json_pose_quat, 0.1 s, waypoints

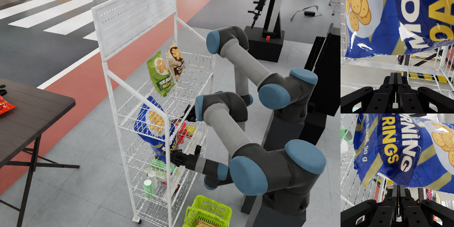R 537 -180 725, 58 78 -21, 26 6 96, 1. L 515 114 732, 99 7 8, 9 -9 -99, 1. Camera 186 848 1649, 30 -72 -63, -92 -38 0
{"right": {"position": [0.537, -0.180, 0.725], "rotation": [0.146, 0.308, 0.714, 0.612], "gripper": 0.001}, "left": {"position": [0.515, 0.114, 0.732], "rotation": [0.513, -0.519, 0.438, -0.526], "gripper": 0.001}}

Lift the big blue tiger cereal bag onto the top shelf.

{"right": {"position": [0.536, -0.177, 0.723], "rotation": [0.144, 0.308, 0.713, 0.613], "gripper": 0.000}, "left": {"position": [0.521, 0.117, 0.734], "rotation": [0.519, -0.519, 0.437, -0.521], "gripper": 0.000}}
